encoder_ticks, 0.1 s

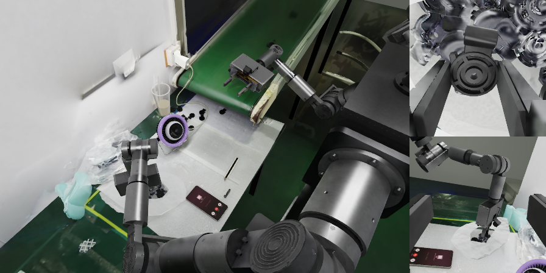R joints 124 -86 -85 -76 91 95 -80, 446 -88 356, 2 100 -2, 98 -1 19, 57. L joints -126 -75 144 -78 -36 90 -14, 546 330 42, 2 0 -100, -52 -86 -1, 27. Camera 63 534 969, 41 -49 -77, -77 -63 -1
3457,1066,1085,1179,3084,3133,1133,57,616,1197,3683,1156,1637,3075,1892,27

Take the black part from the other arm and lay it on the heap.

3457,1066,1085,1179,3084,3133,1133,56,617,1195,3683,1161,1637,3071,1896,0
